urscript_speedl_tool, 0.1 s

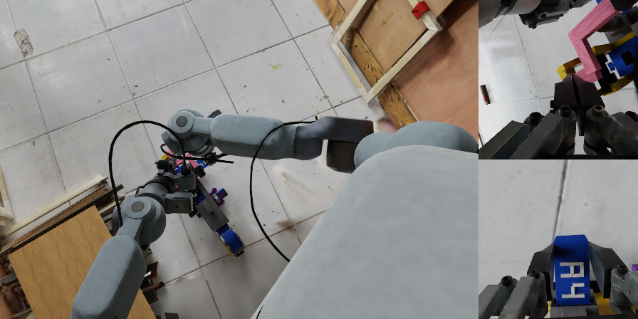R -87 1116 383, 10 99 10, 59 2 -81, 31. L -179 1017 344, 7 71 70, 1 70 -71, 2. Camera 1181, 0 95 32, 100 0 0

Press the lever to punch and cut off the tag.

speedl(in_tool([0.009, -0.006, 0.002, 0.00, 0.00, 0.00]), a=5) # right
rq_move(255) # right
speedl(in_tool([0.148, 0.045, -0.027, 0.00, 0.00, 0.00]), a=5) # left
rq_move(248) # left
